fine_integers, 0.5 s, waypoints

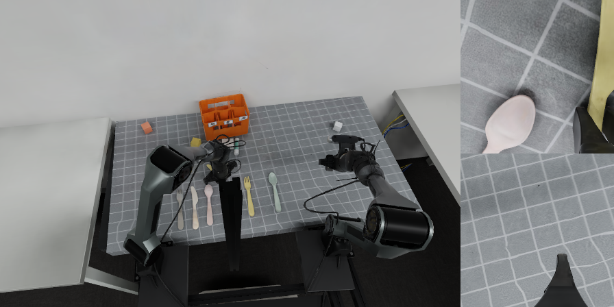R 237 -353 147, 46 -9 -88, -17 -98 1, 41. L 279 54 13, -1 -1 -100, 48 -88 0, 13. Camera -200 46 970, 53 -3 -85, -10 -100 -2
23676,-35295,14721,29912,-2598,7455,4112,27862,5353,1281,30416,7705,-192,1336

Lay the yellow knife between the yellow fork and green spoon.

23700,-35288,14835,29910,-2648,7437,4010,22821,-5211,5281,31191,2878,-137,0
